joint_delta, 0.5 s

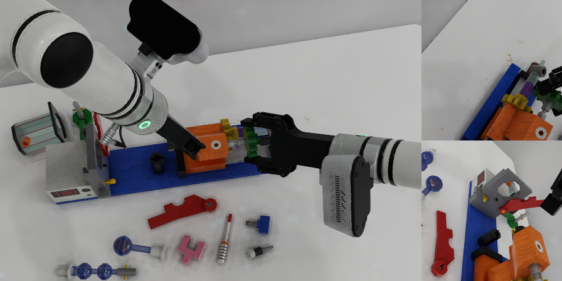R joints 69 84 -32 77 103 50 125, 425 -58 142, 50 70 -50, 70 1 71, 53. L joints -67 -86 -51 -71 96 -68 4, 411 35 186, 12 -36 -93, -81 -58 12, 0. Camera 110 55 785, 45 -7 -89, -15 -99 0

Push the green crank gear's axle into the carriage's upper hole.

R510513513508525488480459
